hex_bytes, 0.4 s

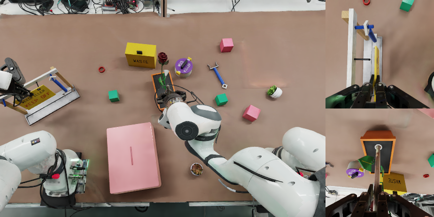R 22 826 381, -14 70 70, -97 4 -23, 12. L -626 821 369, 13 98 12, 58 3 -82, 4. Camera 1045, 0 94 34, 100 0 0

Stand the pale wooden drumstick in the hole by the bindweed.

8657FE85C800800800FF97FE7FC8038027F7805FFF
